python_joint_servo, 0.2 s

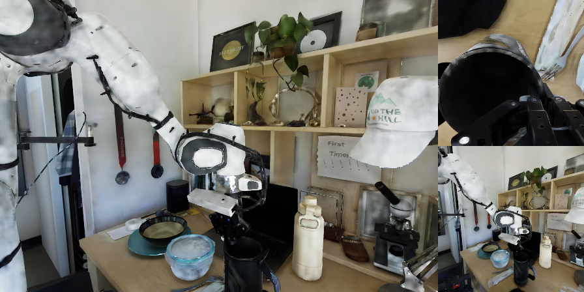R joints 0 5 -18 -135 2 140 -31, 484 -155 160, 1 0 -100, -18 98 0, 9. Camera 95 -565 515, 65 75 -12, 76 -65 0
arm.servo_j([0.003, 0.083, -0.314, -2.361, 0.033, 2.445, -0.536])
arm.gripper.move(0.009)

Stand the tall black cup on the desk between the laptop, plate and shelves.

arm.servo_j([0.006, 0.020, -0.317, -2.334, -0.002, 2.351, -0.511])
arm.gripper.move(0.000)
